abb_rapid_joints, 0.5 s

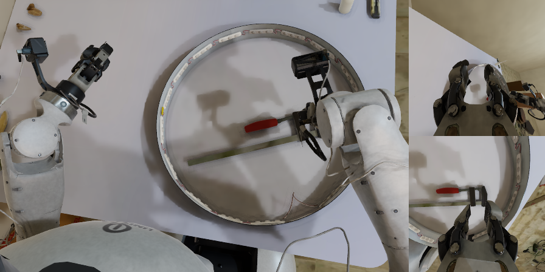R joints -64 -44 71 -114 -43 13 87, 423 -260 133, 37 15 -92, 33 -94 -2, 32. L joints 91 -83 -94 -129 43 18 -43, 478 219 267, 93 -25 -27, -2 -76 65, 32. Camera 174 -185 845, 22 23 -95, 15 -97 -20
T_ROB_R: MoveAbsJ [-64.3,-43.7,71.0,-114.3,-42.5,13.2,86.9], vmax, fine, tool0;
T_ROB_R: g_MoveTo 31.7;
T_ROB_L: MoveAbsJ [91.3,-82.6,-94.1,-128.7,42.6,18.2,-43.0], vmax, fine, tool0;
T_ROB_L: g_MoveTo 32.2;

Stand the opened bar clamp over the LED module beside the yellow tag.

T_ROB_R: MoveAbsJ [-47.8,-40.4,49.4,-105.8,-36.0,19.0,87.4], vmax, fine, tool0;
T_ROB_R: g_MoveTo 30.9;
T_ROB_L: MoveAbsJ [93.8,-89.9,-90.2,-126.7,42.4,17.8,-35.1], vmax, fine, tool0;
T_ROB_L: g_MoveTo 31.6;
